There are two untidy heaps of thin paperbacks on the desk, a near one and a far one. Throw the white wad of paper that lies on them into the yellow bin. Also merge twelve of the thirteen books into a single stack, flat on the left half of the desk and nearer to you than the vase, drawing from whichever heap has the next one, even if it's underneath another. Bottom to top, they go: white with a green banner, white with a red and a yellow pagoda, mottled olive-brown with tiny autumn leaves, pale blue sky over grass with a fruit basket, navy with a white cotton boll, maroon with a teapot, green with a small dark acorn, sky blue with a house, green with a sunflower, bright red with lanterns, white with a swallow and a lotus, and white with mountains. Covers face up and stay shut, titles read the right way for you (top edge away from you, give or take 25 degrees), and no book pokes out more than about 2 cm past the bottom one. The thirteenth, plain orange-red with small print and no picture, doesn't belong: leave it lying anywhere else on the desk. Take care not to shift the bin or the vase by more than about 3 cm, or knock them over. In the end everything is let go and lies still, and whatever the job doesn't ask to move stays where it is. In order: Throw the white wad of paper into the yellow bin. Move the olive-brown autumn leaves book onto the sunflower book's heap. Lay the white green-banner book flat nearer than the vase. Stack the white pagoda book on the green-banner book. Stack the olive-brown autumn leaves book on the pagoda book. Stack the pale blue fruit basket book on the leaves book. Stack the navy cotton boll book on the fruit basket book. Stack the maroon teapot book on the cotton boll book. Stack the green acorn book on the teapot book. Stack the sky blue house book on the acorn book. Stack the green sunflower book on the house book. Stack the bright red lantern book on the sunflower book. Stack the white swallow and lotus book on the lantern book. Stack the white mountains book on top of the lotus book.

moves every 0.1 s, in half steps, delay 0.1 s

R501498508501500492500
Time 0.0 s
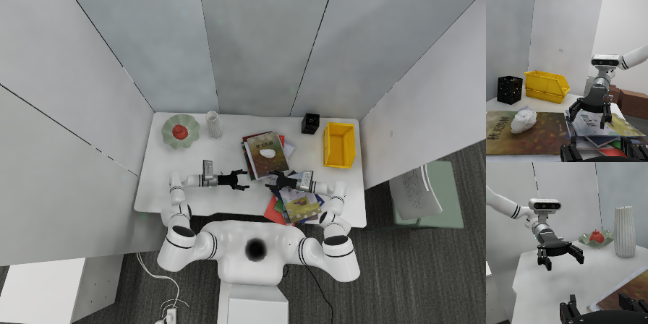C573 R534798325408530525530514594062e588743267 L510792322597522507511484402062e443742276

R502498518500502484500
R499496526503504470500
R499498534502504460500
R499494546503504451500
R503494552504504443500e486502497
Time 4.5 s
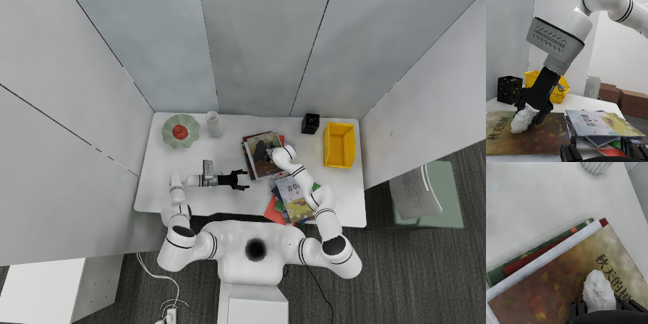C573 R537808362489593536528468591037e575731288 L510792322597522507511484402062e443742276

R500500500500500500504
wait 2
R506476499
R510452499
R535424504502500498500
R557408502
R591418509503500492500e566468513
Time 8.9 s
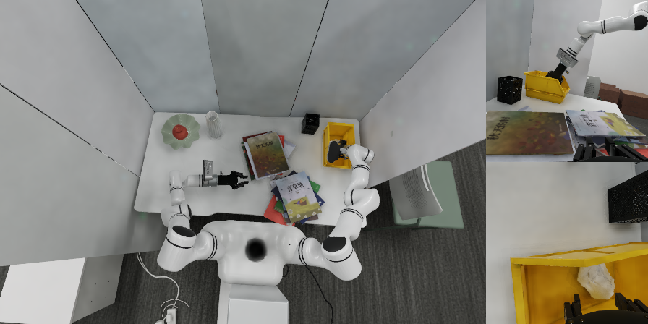C573 R632809369510590543512456589052e605718286 L510792322597522507511484402016e443742276

R501460470 L504508518485482510500
R497430456498504500500 L509514525477470512500
R492410443496506500500 L511518533470460517500
R465420455495516509500 L514518539466456520500e532522416
R444442468494528517500 L514516541464454520500e503512427
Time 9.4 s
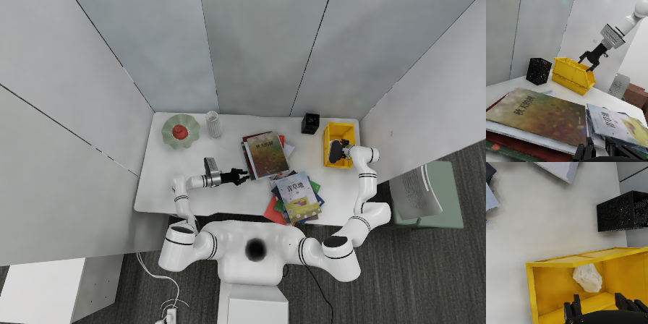C573 R627792362509590542518457588052e614721276 L512795330590537524537466414016e450749262

R407470491493536527500 L505512546466452522500
R384486508494544535500 L499512548468452523500
R367504516492546537500 L503510548468454523500
R367512518492546537500 L503508548468456523500
R365526518492548539500 L507506550468458525500
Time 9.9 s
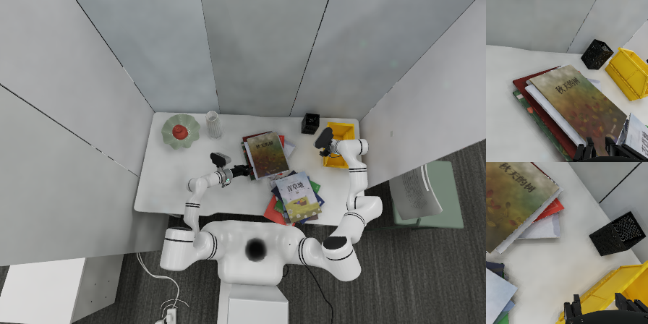C573 R602786361498594535562474574052e607722281 L514799340565564541575452455016e452749256

R367534516492548539500 L509502549468460525500
R367542516492548537500 L511502549468460525500e530470612
R367544518492548537500e421528514 L513504549468460525500
R381550512493540533500 L511510545470464523500
R394556509493534529500 L516514539472466519500
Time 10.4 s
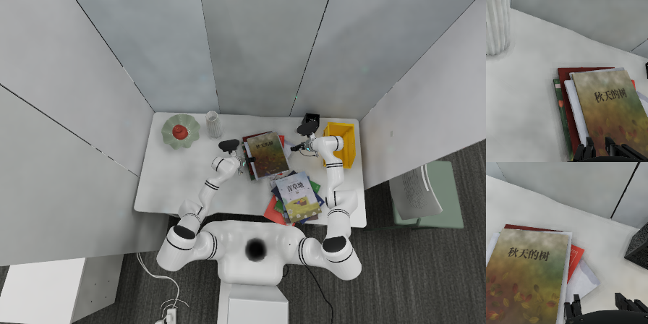C573 R570795366482593533593505538052e591728287 L514802352533587536593463506016e459743278

R430550505494522519500 L515520527481478514500e536440575
R458538504499512510500 L512518519491488509500e513454553
R484518502500506504500 L499510514496494504500
R496508496 L501498510
R504504498 L502498504
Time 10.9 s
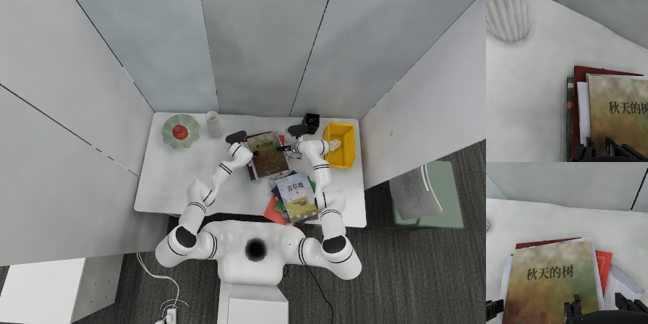C573 R557804368475591534596518523052e582731287 L516807357520594528593473525016e467732293

R504504498
hold
hold
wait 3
R500506500500500500467 L500504500
R500512500500500502467 L500510498
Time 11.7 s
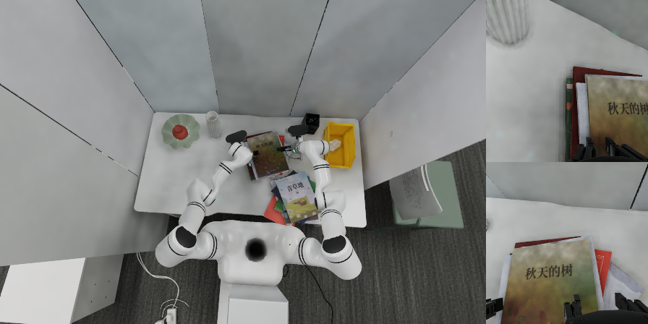C573 R557804368475591534596518523046e582731287 L517807357520594528593473525016e467732293

R500514498498500502478 L500512498
R498512498498500502495 L500512496e487490513
R496510500 L500512498498498502500e484486518
R494508505 L494510503
R494510503 L498508504
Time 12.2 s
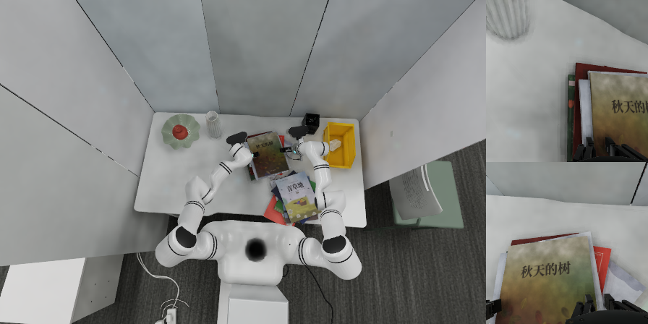C573 R558808367475591533596518523019e582731287 L517809357519594527593474526016e465731295

R494510501e510496503 L500510500
R494506501e512496503 L500510498
R502504502 L502508496e489488513
R502504502 L502506496e488486515
R500504500 L496502504
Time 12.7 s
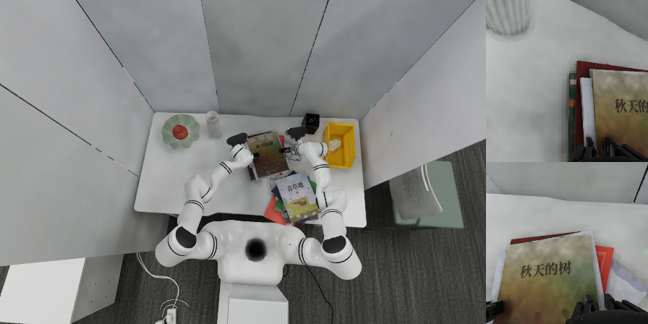C573 R557810367474591533595519523019e583731287 L517812356519594527593474526016e465730295

R498504500 L498504504
R498504500 L500506498
R498504500 L502504498
R496504500 L502506498e495488511
R496504498 L502508498e493486513
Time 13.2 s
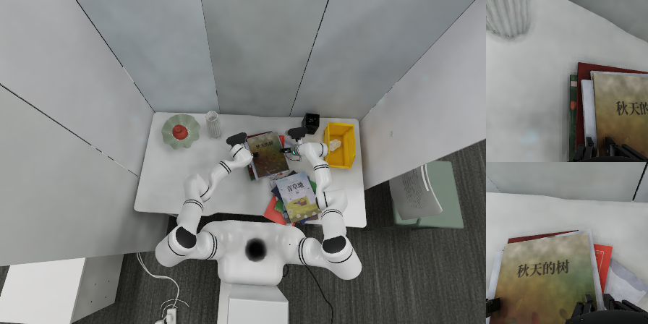C573 R558811367474591534596519523019e583731287 L517812357519594528593474526016e464729297

R500500500 L500500500
L500500500
R500498500 L500500498
hold
hold
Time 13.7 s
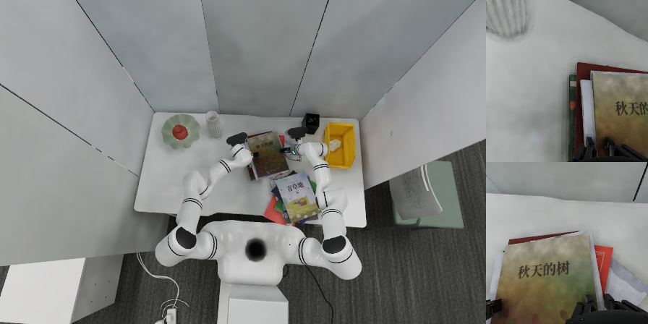C573 R558811368474591534596519523019e583730287 L517812357519594528593474526015e463727298

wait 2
R492498499 L502500498
R487498495 L508500499
R483500494 L512500501
R483504492 L516498502
R483502492498500504500 L519494504502500496500
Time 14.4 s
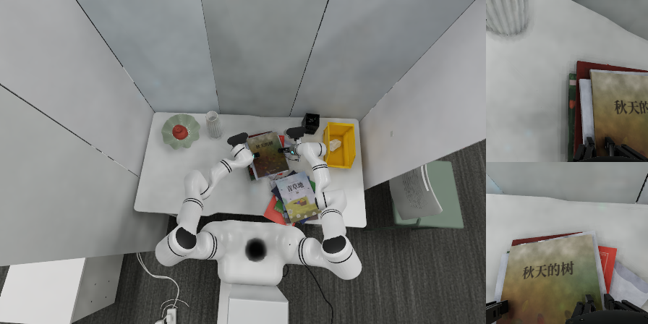C573 R556810367474591534596519523019e583731287 L518813357518594527593475526015e464727298

R481500492499500506500 L523492506503500494500e493490509
R475498491499500508500 L527492505503500492500e493488511
R469498489497500508500 L533486509503502490500
R465496488497500510500e508498499 L537482510503502488500
R463492488495500513500e510496501 L541478510505502485500
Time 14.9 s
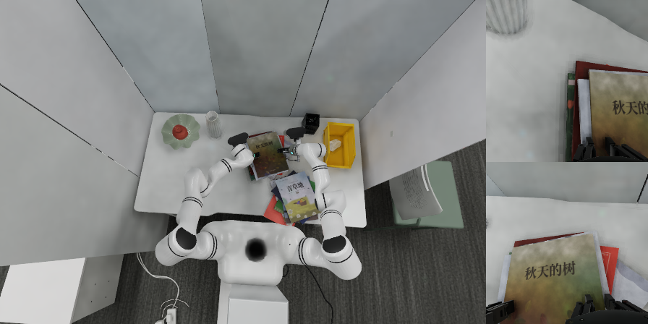C573 R555810367473590534595520522020e583731286 L518813357519594528593474527017e463725300

R465482488495500515500 L541466510506500483500
R467472489495498515500 L541458508506502483500
R463466490495498515500 L537454506505502485500e479486512
R463462490495498513500 L537450506505502485500e481482514
R463472492497496510500 L537460508505504487500
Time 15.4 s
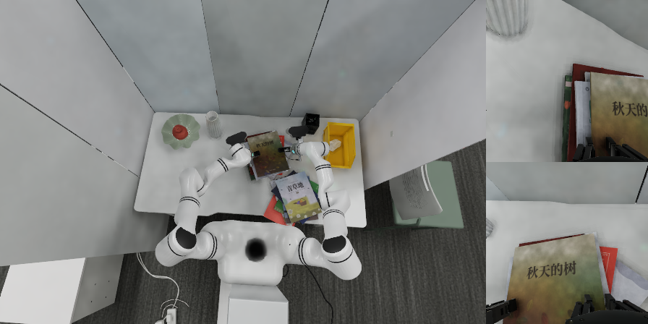C573 R555806367471590533595524520021e586730287 L518808358522593529591470527018e459724300

R463486492499496510500 L537474504503504490500
R461494490499496510500 L538482500503502490500
R461494490499498510500 L538484502503502490500
R461494490497498510500 L536484502503504490500
R461496490497496508500 L538484502503504490500
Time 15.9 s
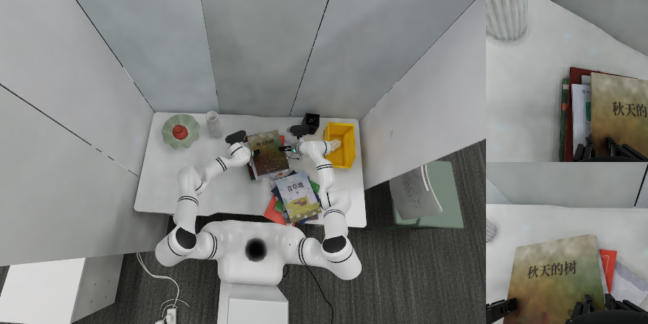C573 R555804367470589533595524520021e587730287 L518806358523593530591469527018e458723301

R463494490497496508500 L538484502503502490500
R463494492499496508500 L538482502503502490500
R463494492499496508500 L538482502503504490500
R468490481499500510500 L544480496503506490500
R475488472499502510500 L551476489503508490500
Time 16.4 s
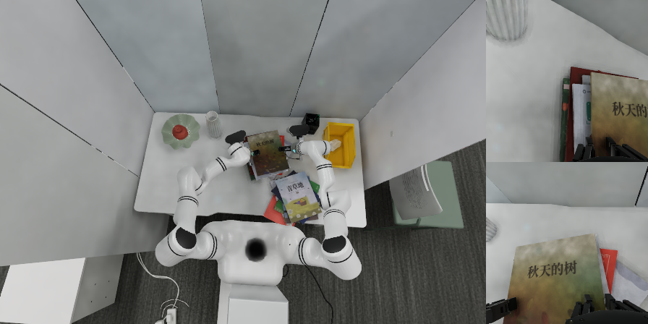C573 R555803367470589534595524520022e587731286 L518806358523593530591469527018e458723301

R485494453497504508500 L560476476503512492500
R492494443497506508500 L565476467503514492500
R503498427497510510500 L574476454503518492500
R508500419497512510500 L579478448503520492500
R516502406497514510500e531538408 L588482435503522492500
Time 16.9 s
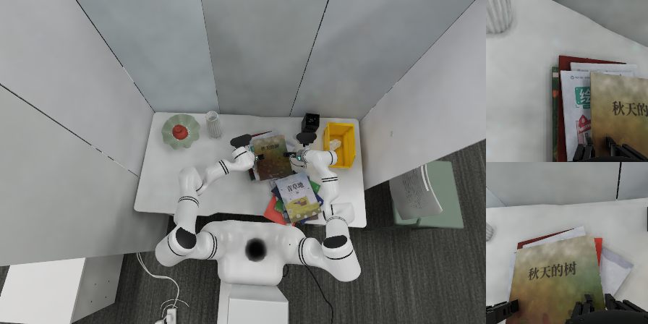C573 R562801356472588537596525512022e592738273 L524805351524593528593470519018e459724301

R522502399499516510500e530532396 L593482428503524492500e522496502
R527502395499518510500 L600482421503528490500e526494503
R527502395499518510500 L600480421503528490500
R525504395499520510500 L602482419501526490500
R525506395499520510500 L602484415501528492500
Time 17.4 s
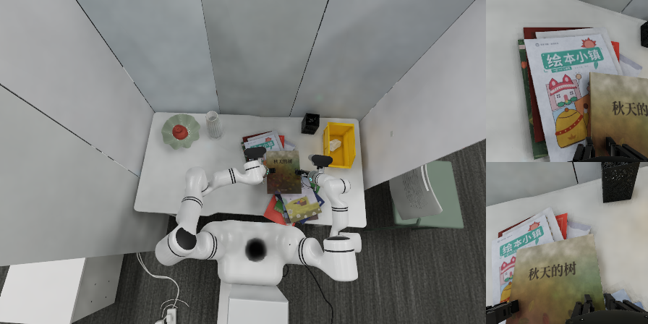C573 R574801336477588542596527497022e597745250 L537805336527593525596471503018e463724301

R522508397501518512500e495490376 L600488413501528492500
R520508401501518512500e491478376 L597492412501528492500e552486497
R517508410501518512500 L592496416499524490500e550480499
R512508422503516512500 L589494423499522490500
R504508437503514512500 L579498432499520490500
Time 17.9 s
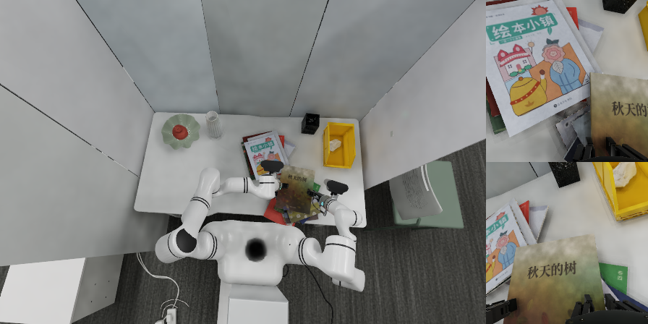C573 R590805308485587547593528477022e594742219 L553806317531593520595473482018e475722299

R497508450503512510500 L572502436497518492500
R487510471503506510500e490478459 L559506452497514492500e534482497
R480514484503504510500e499482474 L550508459497510490500e526480501
R472514499505500510500 L543506471497506488500
R466516505503498510500 L538508478497504488500
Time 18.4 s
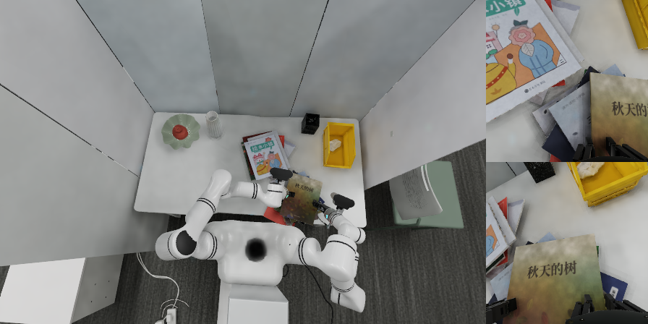C573 R596810297489587548591528469022e590737207 L560810309531593518593474473018e483720297

R465506510503498512500 L534502478495504490500
R463496512503498510500 L532494479495504490500e508492501
R465490516505498510500 L532488479497502490500e506490503
R465490516505498510500 L534486478497504490500
R465490514505498510500 L534486478497506490500
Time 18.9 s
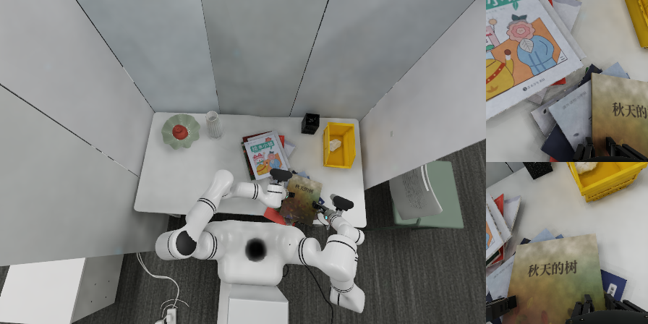C573 R596812296489587548591529469022e589736206 L561813309532593518593474474018e484719297

R465490512503498510500 L532486479495504490500
R465490512503498510500 L532486479495504490500
R465490514505496510500 L534486480497504490500
R465490516505496510500 L534486480497502490500
R465490514503498510500 L532488481497502490500
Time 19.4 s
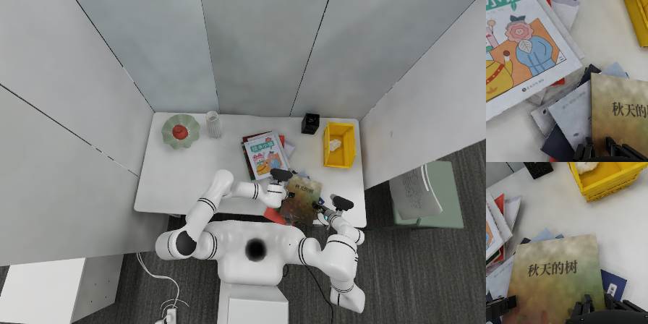C573 R596812296489587548591529469022e589736206 L561813309532593518593474473018e484719297

R465490512503498510500 L532488479495504490500
R465490514505496508500 L532488477495504490500
R465490516505498508500 L532488479495502490500
R465490514505498510500 L532488479497504490500
R465490514503498510500 L532488479497504490500
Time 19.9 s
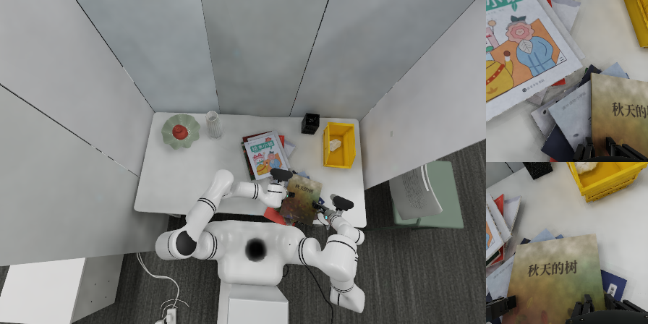C573 R596813296489587548591529469022e589736206 L561813309532593518593474473018e484719297

R465490512503498510500 L534488476495504490500
R465490512503496508500 L534488476495504490500
R465490514505496508500 L534488476495502490500
R465490514505496508500 L534486476497504490500
R465490514503498510500 L534486476497504490500
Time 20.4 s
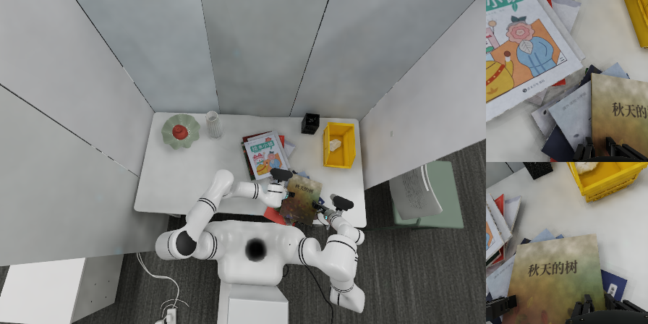C573 R596812296489587548591529469022e589736206 L561813309531593518593474473018e484719297

R465492512503498510500 L532488477495504490500
R465490514505496510500 L532488477495504490500
R465490514505496510500 L534488476495504490500
R465490512503498510500 L534488478495504490500
R465490512503498510500 L534486478497502488500
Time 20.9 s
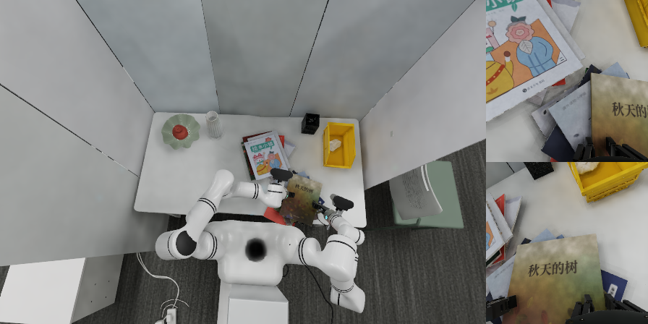C573 R596812297488587548591529469022e589736206 L561813309531593518593474473018e484719297

R467490513503498508500 L534486476497502488500
R467490513505498508500 L534488476495504490500
R465490516505496508500 L532488479495504490500
R465490514505498510500 L534488476495504490500
R465490512503498510500 L534488476495504490500
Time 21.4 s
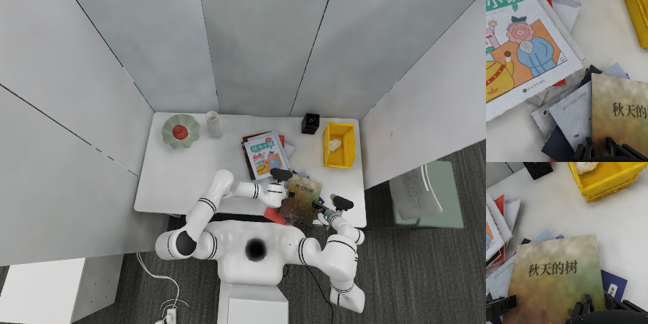C573 R596812296489587548590529469022e589736206 L561813309531593518593474473018e484719297

R465490512503498510500 L534486476497504490500
R467490513505496508500 L534486476497504488500
R467490513505496508500 L534488476497504490500
R465490514503498510500 L534488476495504490500
R465492512503498510500 L534488476495504490500
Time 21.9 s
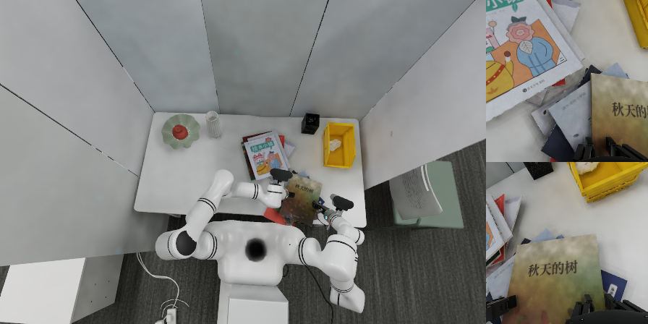C573 R596812296489587548591529469022e589736206 L561813309531593518593474473018e484719297

R465490514505496508500 L534486476495504490500
R467490513505496508500 L534486478495504488500
R465490512503498510500 L534486478495502488500
R465492512503498510500 L534488478495502490500
R465490514503498510500 L534488478497504490500
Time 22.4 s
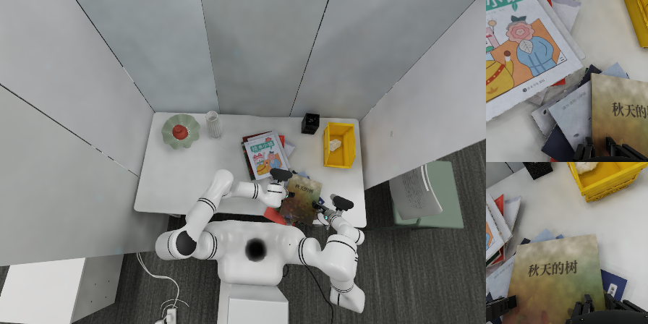C573 R596812296489587548590529469022e589736206 L561813309532593518593474473018e484719297

R465490514505496508500 L534486476497504490500
R465490514505496508500 L534486476495504490500
R465490514503498510500 L532488475495504490500
R465490514503498510500 L532488477495504490500
R465490514505496510500 L532488477497504490500
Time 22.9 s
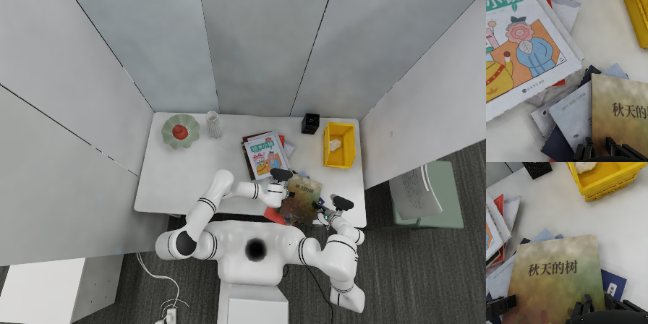C573 R596812296489587548590529468022e589736206 L561813309532593518593474473018e484719297

R465490514505496508500 L532488477495504490500
R465490514503498510500 L532488477495504490500
R465490514503498510500 L532488477495502490500
R465490514505498510500 L532486479497502490500
R465490514505498510500 L532486479497504490500
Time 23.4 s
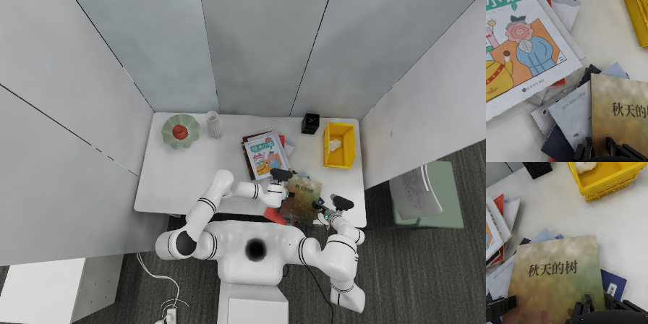C573 R596812296489587548590529469022e590736206 L561813309532593518593474473018e484719297

R465492512503498510500 L532488477495504490500
R463492512503498510500 L532490479495504490500
R463490514505496510500 L532488479495504490500
R463490514505496510500 L532488479495502490500
R465490514503498510500 L532488479495502490500
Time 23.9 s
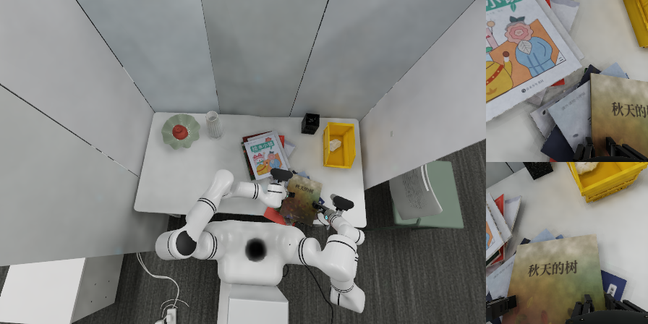C573 R596812296489587548591529469022e589736206 L561813309532593518593474473018e484719297

R465492512503498510500 L532488479497502490500
R465490512503498508500 L532488477497504490500
R465490514505498508500 L532488475495506490500
R465492514505496510500 L532488475495504490500
R465492514505496510500 L532488477495502490500
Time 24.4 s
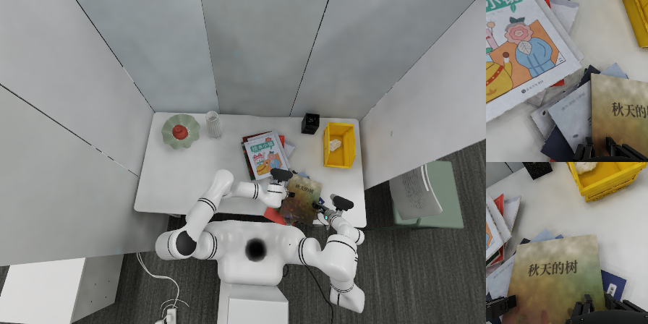C573 R596812296489587548591529469022e589736206 L561813309532593518592474472018e484719297

R463490512503498510500 L532488479495504490500
R465490514503498510500 L532488479497504490500
R465490514505498510500 L532488479495502490500
R477490510505496508500 L520490482495504490500
R488490503503498510500 L509490487495504490500
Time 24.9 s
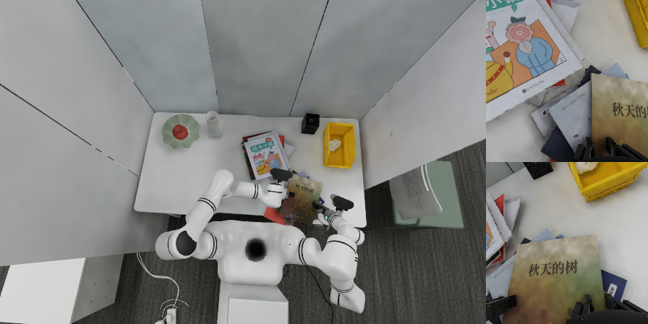C573 R596812296489587548591529469022e589736206 L561813309532593518593474473018e484719297

R502492500503498508500 L499492494497502490500
R512494497 L488494503497502494500e476484521
R508472501 L485474510500500498500e483468526
R505450506 L488448517
R473456547500488498500 L470454537500488500500
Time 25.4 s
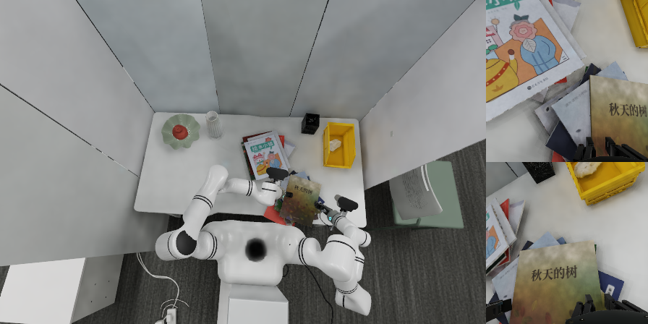C573 R597808296484586549589533470019e594735207 L558809308536592515591469472016e477716302

R448474584499476494500 L444472562498478502500
R429482614501470492500 L425490576499474506500
R430490618501470492500 L427494574496474504500
R426494620501470494500 L427498572496472504500
R426494618501470494500e497520645 L427498574498472504500
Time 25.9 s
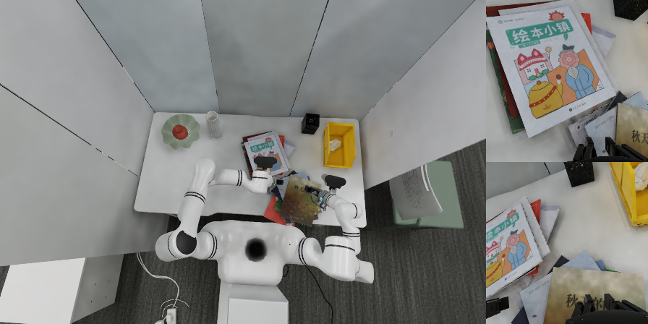C573 R586804315480587545595529485019e602740226 L546804321531593519595471488016e469712307

R424494618501470494500e487508646 L427498574498474504500
R420494619499472494500 L425498574496472504500
R420492619499470494500 L425500574496472504500
R420490619501470494500 L427500572496474504500
R427494608502474496500 L432504565496476504500
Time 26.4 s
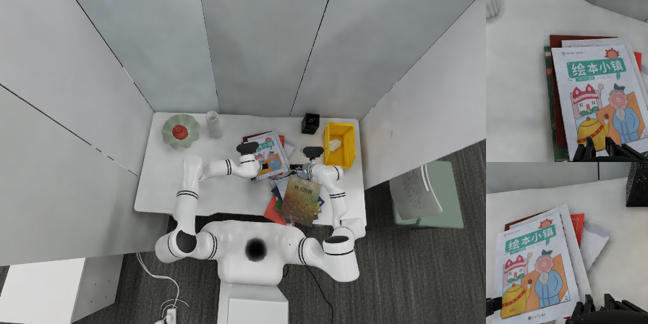C573 R569805343475590537597523509019e600740262 L527804340522595523596475512016e459710309

R432498599502476496500 L440510558498476502500e485512495
R449504572502482498500 L460518540498484502500e493520493
R461504548502488498500 L472526523498490502500
R480508520 L493514507
R487498509 L500504502
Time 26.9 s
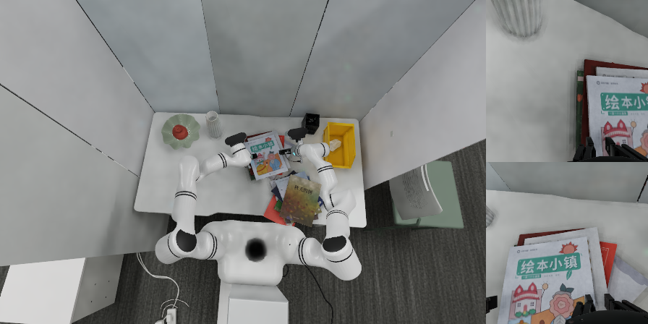C573 R556806364473591532595519526019e590730285 L513807353515596524594479528016e457712308

R494498501 L504500500
L504500500
L504498500
L504498500
L504500502
hold
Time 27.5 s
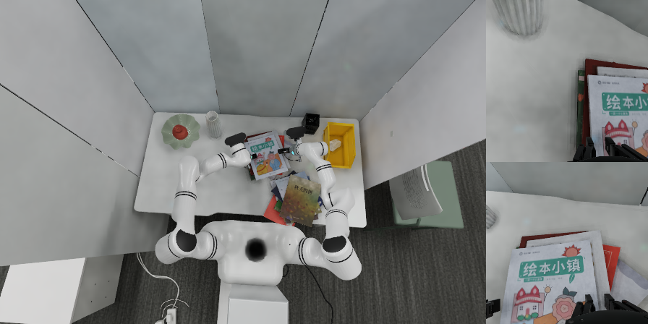C573 R555806365473591532594519527019e589729287 L513808352515596524593478528016e457712308

L504498502
L506498499
L504498500
L504498500
hold
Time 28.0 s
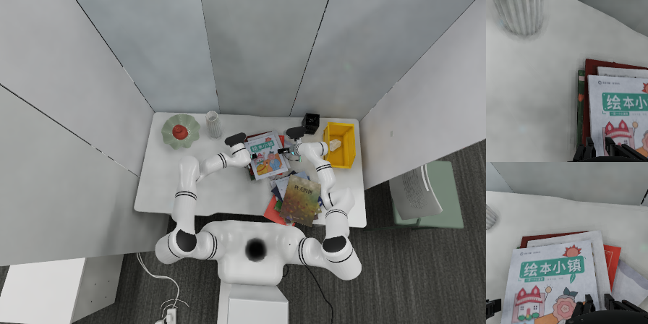C573 R555806365472591532594519527019e589729286 L513808352515596524593478528016e457712308

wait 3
R500506500 L502504502
R500512500 L502510502
R500514502 L502514500
R500514502502500502500 L502514496
R498512502 L500514496
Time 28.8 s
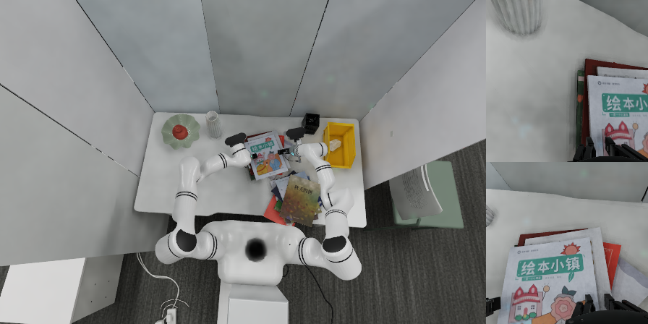C573 R555808365472591532594519527019e589730286 L514809353515596525593478529016e457713307

R500512500 L500516498500498502500
R500512502 L500516498
R500512502500498502500 L504514496
R498510504 L502512498
R498506504 L500510498
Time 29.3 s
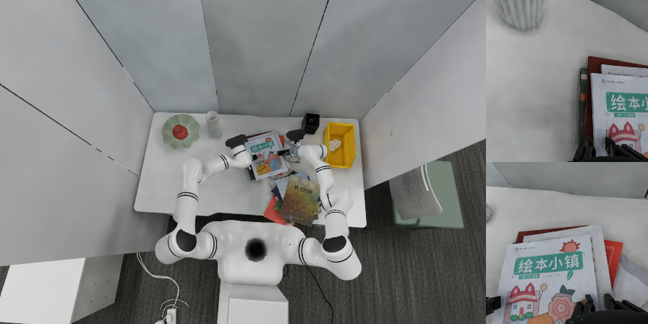C573 R555812365471590532594520528019e588730286 L514812353514596525593478530016e459714307

R496504504 L500508498
R496504502 L500508498
R498502502 L500508498
R500500500 L500500500
L500500500
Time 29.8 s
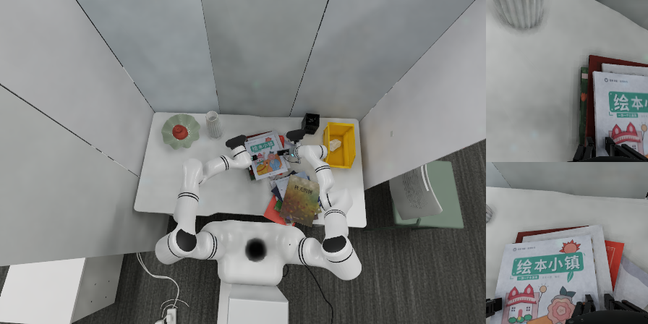C573 R555813365471590533594521528019e588730286 L514814353514596525593478530016e459715306

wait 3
R500502500
R500504500
R500506500
R500500500
R500500500
hold
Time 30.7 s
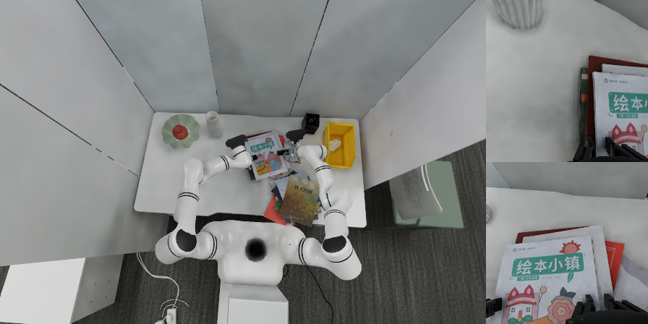C573 R555813365470590533594521528019e587730286 L514814353514596525593478529016e460715306

hold
R496500498 L504500500
R492500497 L510500501
R487500495 L514500503
R487500493 L517498504502500498500
R487500493500500504500 L519496506502500496500
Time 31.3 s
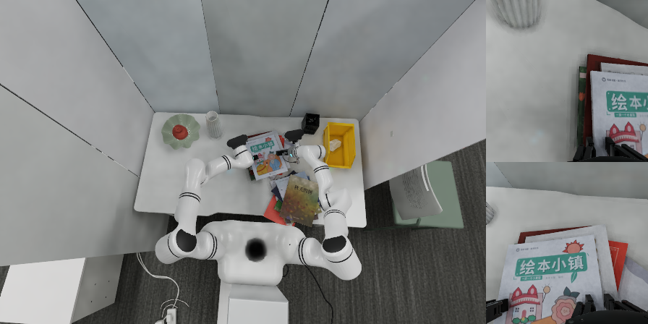C573 R553813365471590533594520528019e587730286 L515814353514596525593479530016e461715306

R481498494499500506500 L521494508503500494500
R475498491497500508500 L527490511503500492500
R469496489497500508500 L533488513505500489500
R465492488495500511500 L537484512505500487500
R463488488495498513500 L541480510505502485500
